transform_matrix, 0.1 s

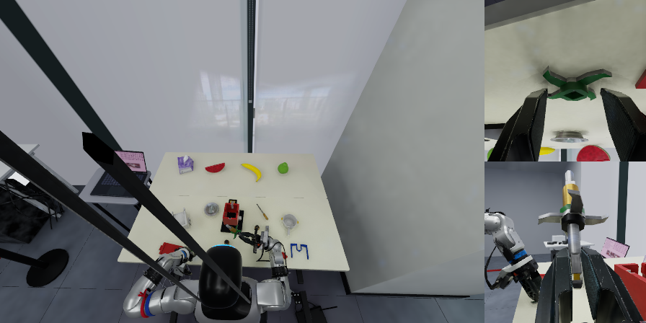R 225 -37 175, 17 90 40, 98 -20 3, 9. L 205 218 17, 47 -16 -87, 31 95 -1, 43. Camera -76 -66 1005, 67 3 -74, 1 -100 -3
right matrix: -0.104 0.979 0.175 0.225 -0.389 -0.202 0.899 -0.037 0.915 0.026 0.402 0.175; gripper: 0.009
left matrix: -0.827 0.306 0.471 0.205 0.262 0.952 -0.158 0.218 -0.497 -0.007 -0.868 0.017; gripper: 0.043

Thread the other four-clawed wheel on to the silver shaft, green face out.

right matrix: -0.103 0.980 0.173 0.225 -0.389 -0.200 0.899 -0.037 0.915 0.025 0.402 0.175; gripper: 0.000
left matrix: -0.826 0.307 0.472 0.206 0.263 0.952 -0.158 0.217 -0.498 -0.006 -0.867 0.016; gripper: 0.000
